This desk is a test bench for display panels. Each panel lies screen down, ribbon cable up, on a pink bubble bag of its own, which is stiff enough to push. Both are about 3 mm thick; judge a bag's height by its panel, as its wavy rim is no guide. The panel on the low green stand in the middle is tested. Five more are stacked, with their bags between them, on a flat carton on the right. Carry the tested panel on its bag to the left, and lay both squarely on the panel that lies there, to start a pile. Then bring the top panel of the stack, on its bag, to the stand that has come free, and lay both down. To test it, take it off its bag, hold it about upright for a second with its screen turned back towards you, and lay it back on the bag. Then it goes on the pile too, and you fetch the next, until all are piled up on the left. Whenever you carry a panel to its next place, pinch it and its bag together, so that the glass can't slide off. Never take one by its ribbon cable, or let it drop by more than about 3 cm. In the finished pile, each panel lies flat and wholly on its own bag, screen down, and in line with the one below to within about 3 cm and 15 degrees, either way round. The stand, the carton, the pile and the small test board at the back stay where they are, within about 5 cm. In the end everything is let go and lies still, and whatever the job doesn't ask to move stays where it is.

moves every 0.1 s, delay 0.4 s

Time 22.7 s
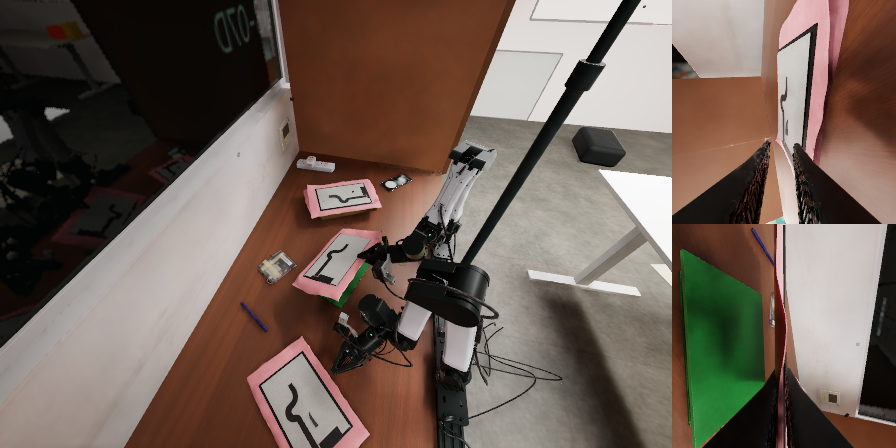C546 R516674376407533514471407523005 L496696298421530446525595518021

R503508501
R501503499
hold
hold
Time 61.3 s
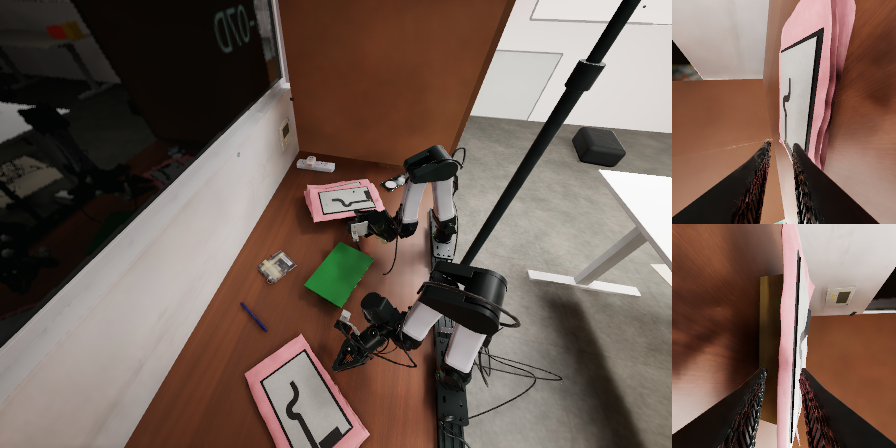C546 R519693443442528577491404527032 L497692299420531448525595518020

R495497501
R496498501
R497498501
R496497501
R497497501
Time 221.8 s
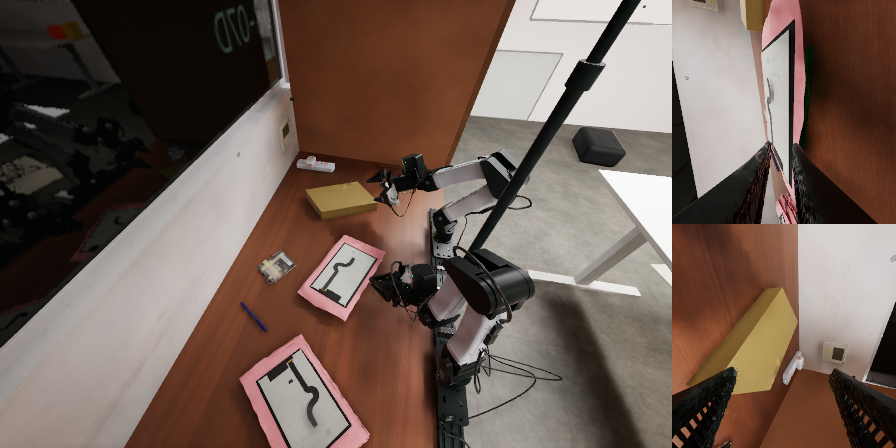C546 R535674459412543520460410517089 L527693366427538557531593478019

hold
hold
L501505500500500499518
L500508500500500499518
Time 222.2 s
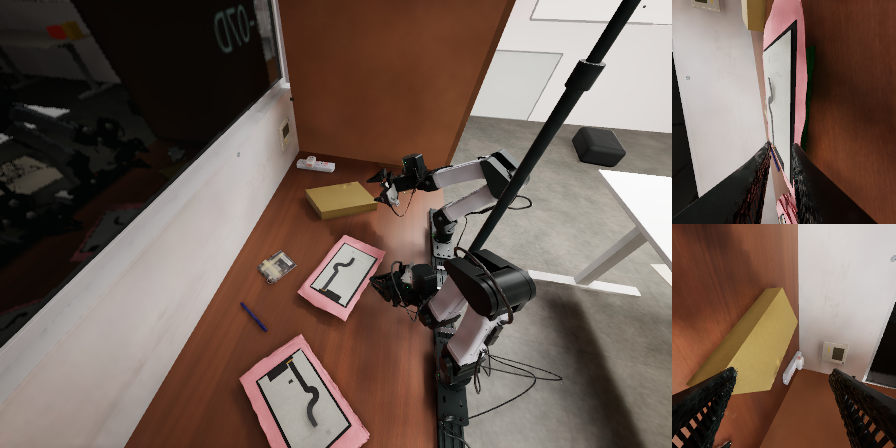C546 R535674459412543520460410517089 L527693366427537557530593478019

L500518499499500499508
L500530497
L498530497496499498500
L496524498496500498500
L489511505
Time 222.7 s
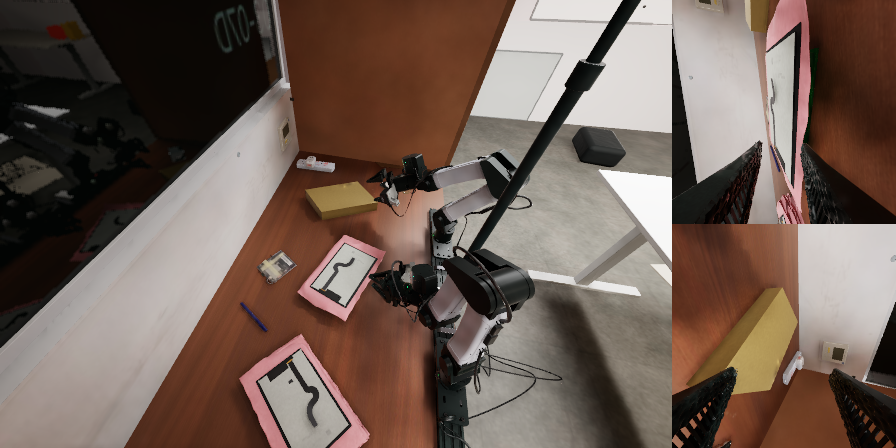C546 R535674459412543520460410517089 L527692366426536558530593480037

L484507511
L480504514
L480505515
L485507511
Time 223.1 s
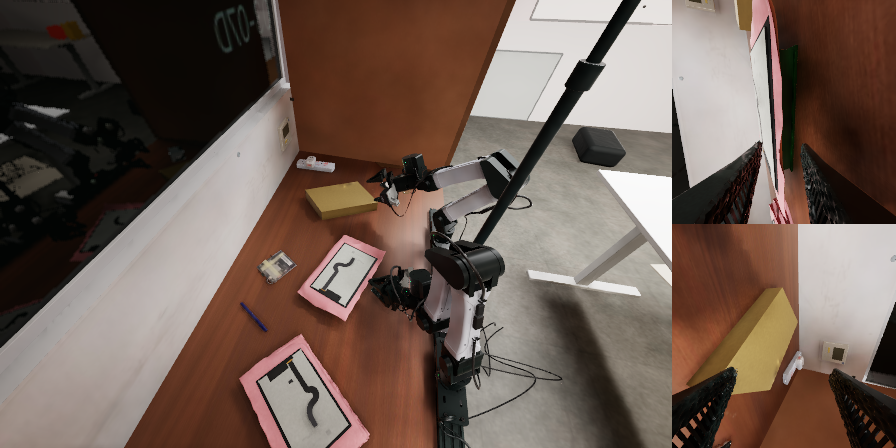C546 R535674459412543520460410517089 L527699366427538557531593478037

L490507509
L494506506
L494505504
L494505503
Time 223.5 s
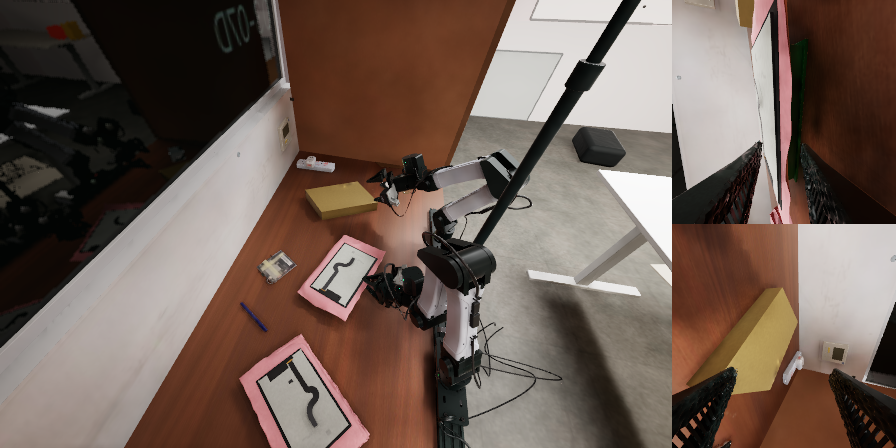C546 R535674459412543520460410517089 L522699369427537557531593479037

L494504503
L494504503500499499463
L494504502500499499463
L496500502499499500487
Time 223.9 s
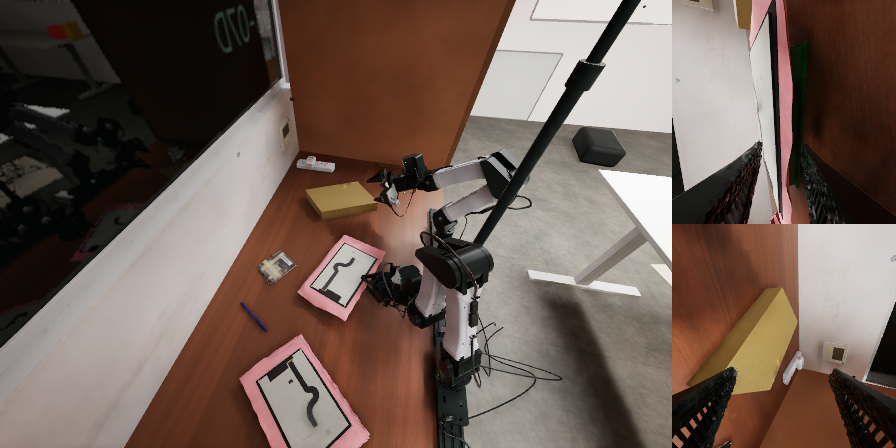C546 R535674459412543520460410517089 L522700370428538558531593478037

L498499500499499499488
L498487500499499500489
L497475500500499500489
L495464501
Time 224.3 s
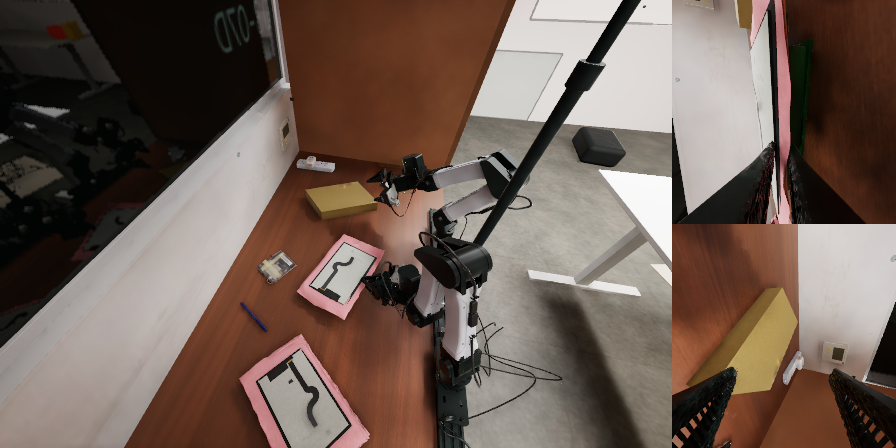C546 R535674459412543520460410517089 L521700371428537558531593479012

L493456503
L491454505503500502490
L491455506503500502491
L493459506503500502492
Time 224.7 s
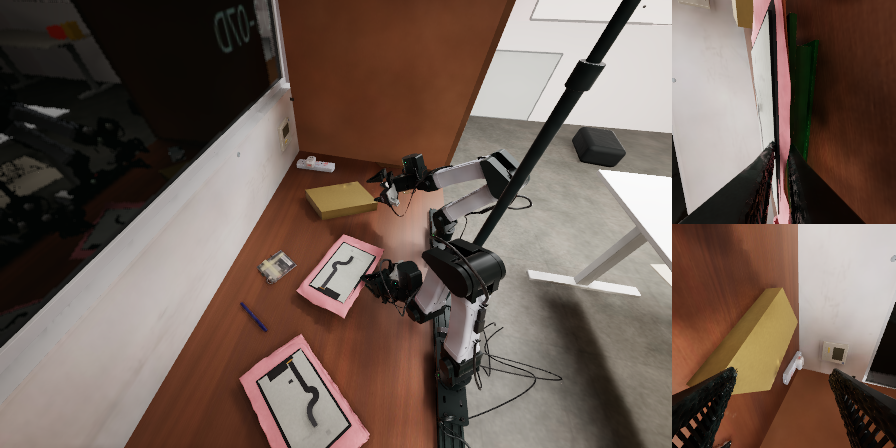C546 R535674459412543520460410517089 L520697371428540557533591476011

L495459506505500503493
L496464506506500504493
L495468507507500504494
L495475506506499503494
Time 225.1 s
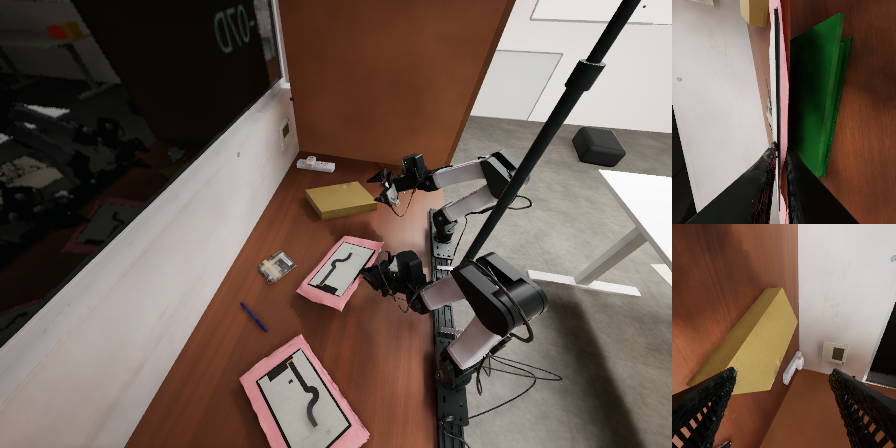C546 R535674459412543520460410517089 L519687371429543555534590474007

L496479505505499503494
L496480505505499503494
L496479505506499503494
L496479505506499503494
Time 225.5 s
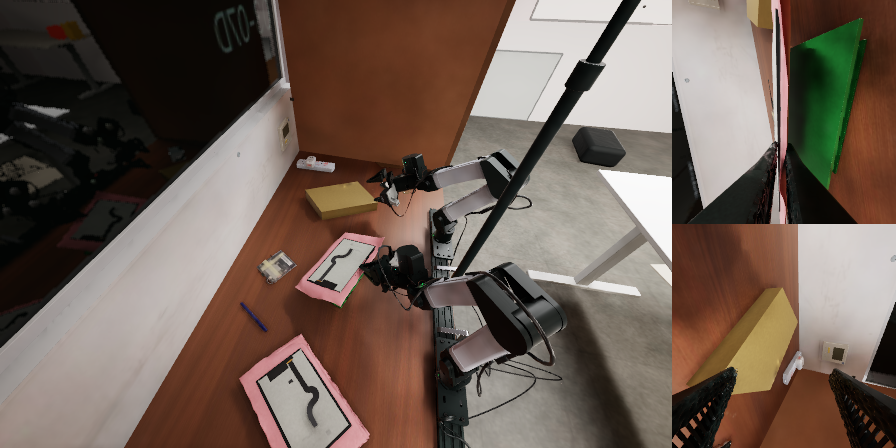C546 R535674459412543520460410517089 L518681371429543556534590473007

L496479505506499503494
L496483504505499503494
L498491502503499502494
L499497500
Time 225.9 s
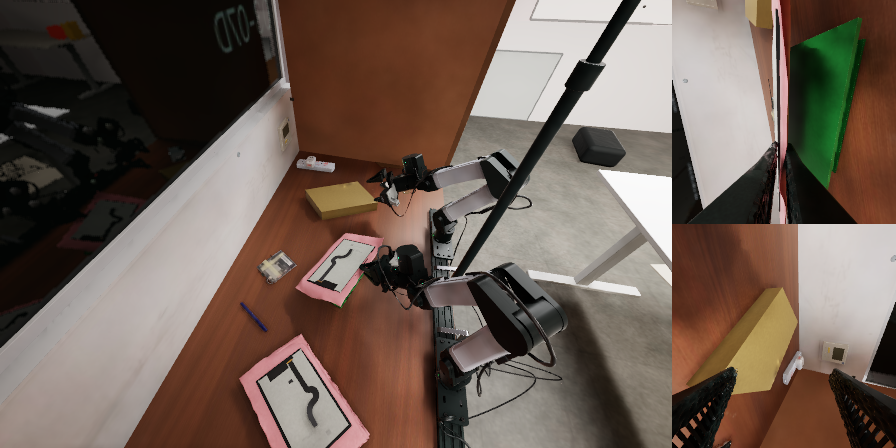C546 R535674459412543520460410517089 L518681371429543555534590473006

L499497500
hold
hold
hold
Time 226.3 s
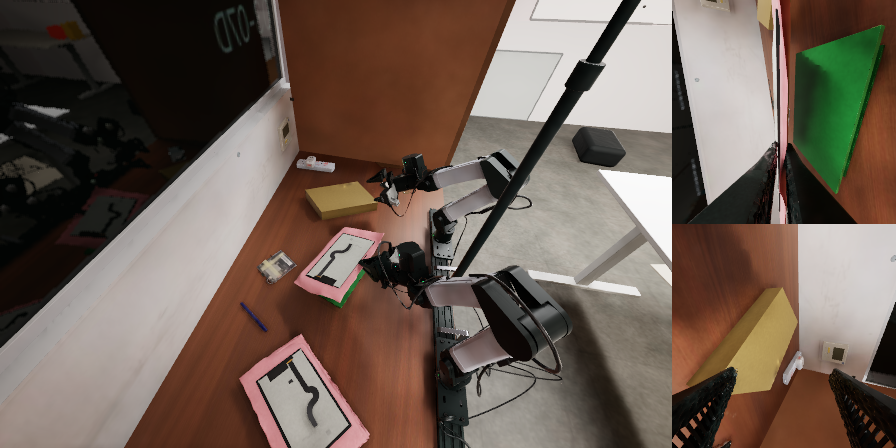C546 R535674459412543520460410517089 L518677373428539557532592477006

hold
hold
hold
hold
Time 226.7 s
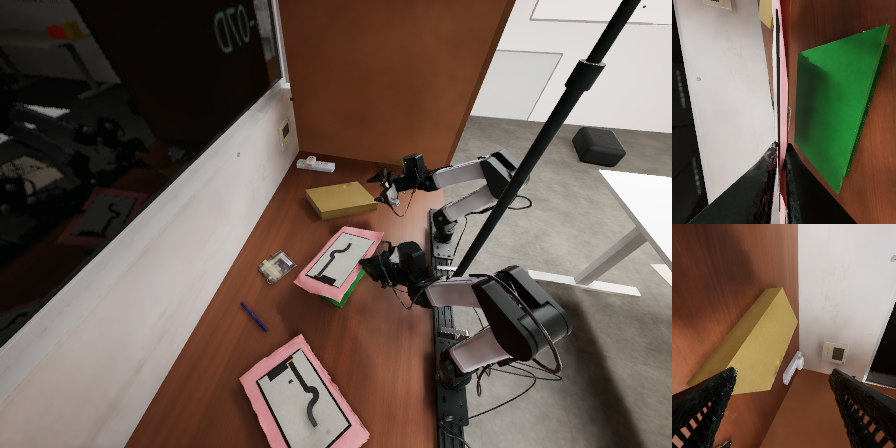C546 R535674459412543520460410517089 L517677373427539557532592478006

L497500497500499500494
L494500495500497500494
L479498479500489500494
L465496465500480501494
L451494443500470501494
L446495429500463501494
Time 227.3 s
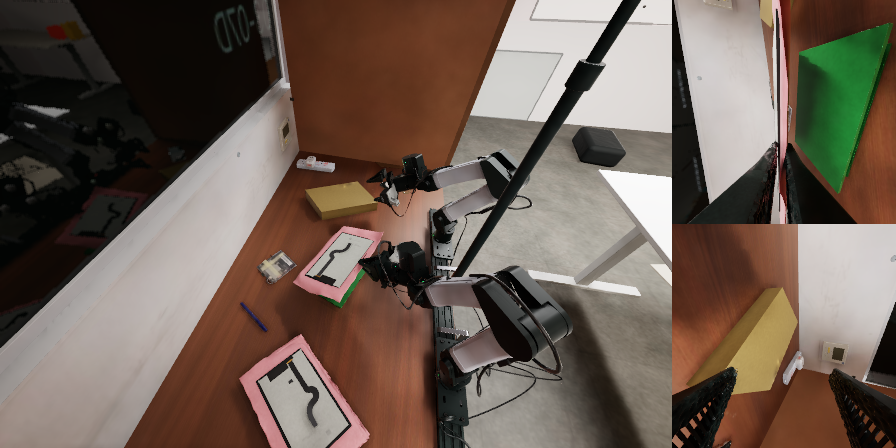C546 R535674459412543520460410517089 L517676373427538557531592478006

L448496417500459502494
L454496412501457502494
L465499407501456502494
L472500405501456503494
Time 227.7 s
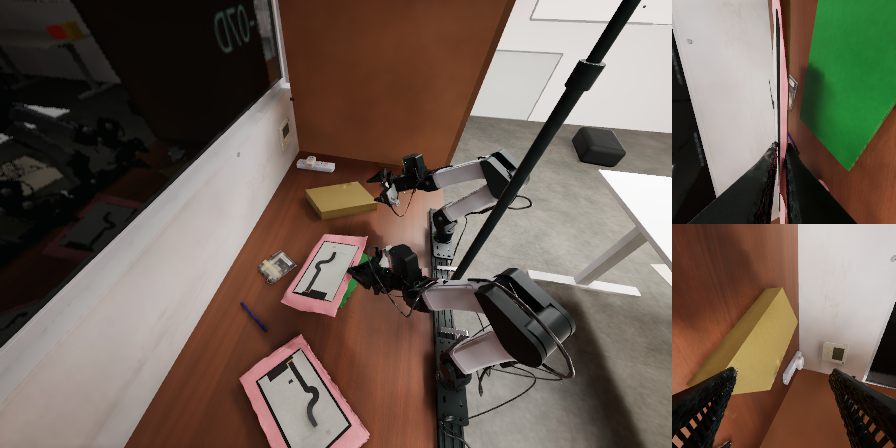C546 R535674459412543520460410517089 L505675360416537539534593485006

L483502405501457503494
L492507406500457502494
L501519421500463501494
L506528435500469501494
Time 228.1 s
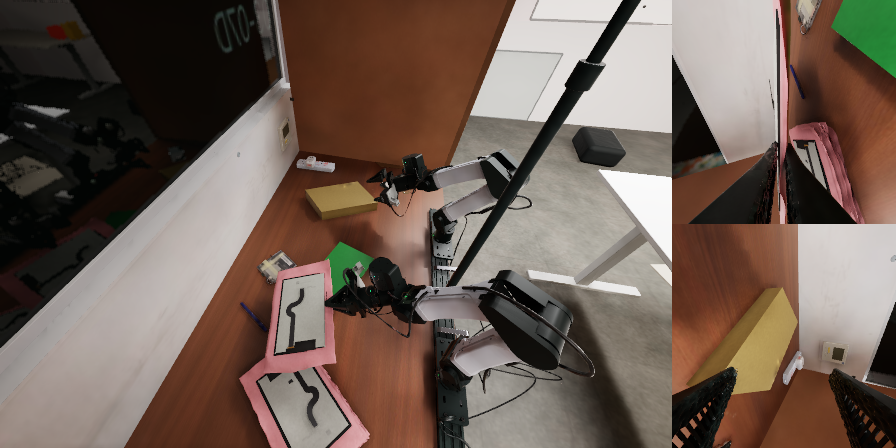C546 R535674459412543520460410517089 L491674335406535503535594499006

L508538459499480499494
L512547474498488496494
L514546485497494493494
L514539488497497492494
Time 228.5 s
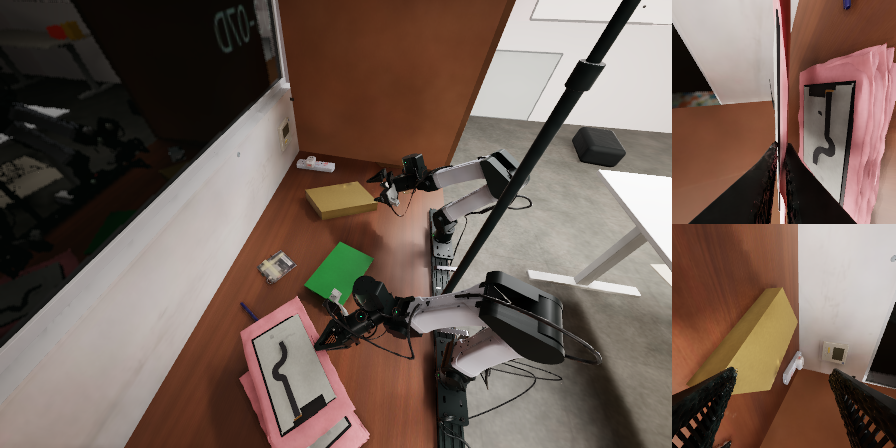C546 R535674459412543520460410517089 L485673304414530458525595516006

L512527490497497494494
L511521491497498494494
L512519491497498494494
L512518492497498494494
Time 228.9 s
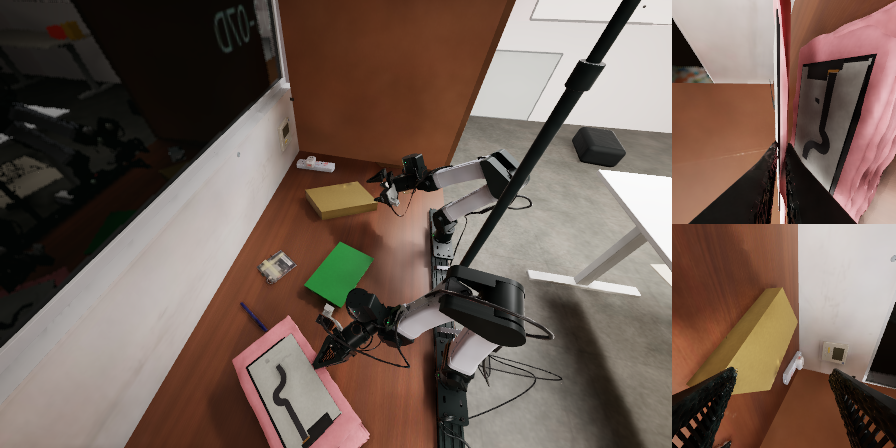C546 R535674459412543520460410517089 L484681298419528449520596520006

L512518492497498494494
L512518492497498494494
L509514493498498495494
L505507496
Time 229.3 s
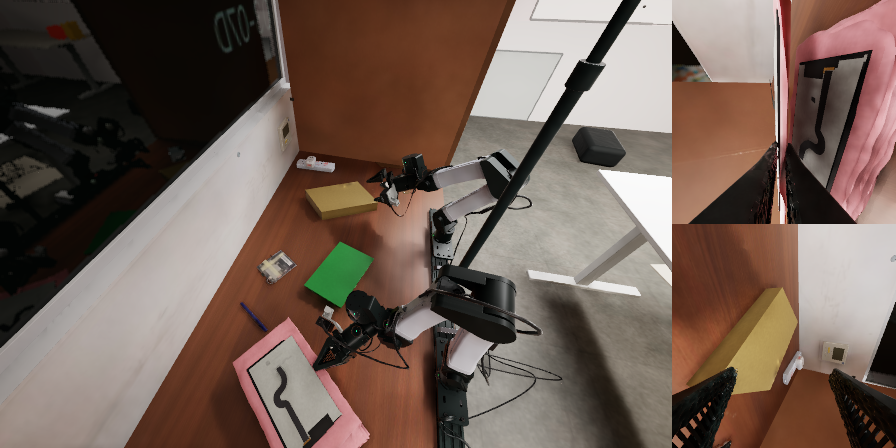C546 R535674459412543520460410517089 L484683297419528449520596520006

L503503498
L502503498
L501502499
hold
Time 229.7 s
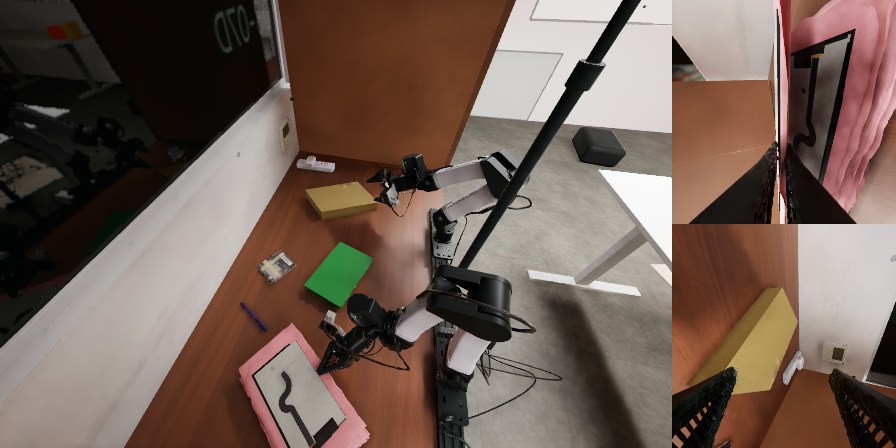C546 R535674459412543520460410517089 L487686296421530447524595519006

hold
hold
hold
hold
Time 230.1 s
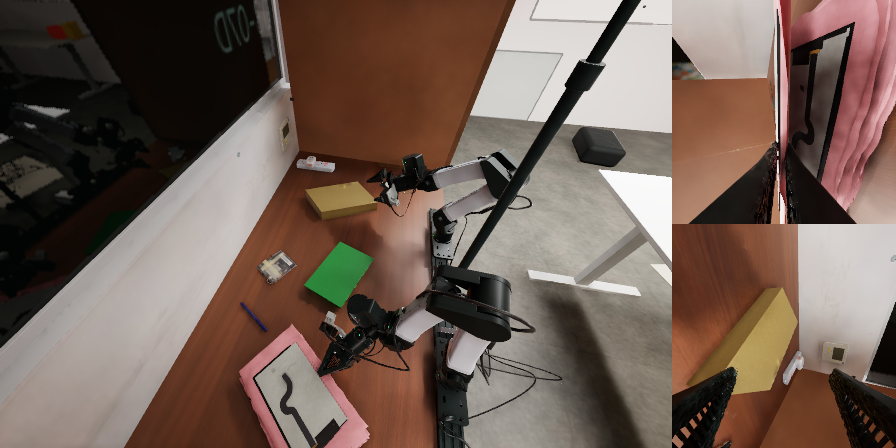C546 R535674459412543520460410517089 L487687295421531446524595519006

L500503500500500500514
L499506500500500500514
L499510500500500500511
L499511500
L501513501
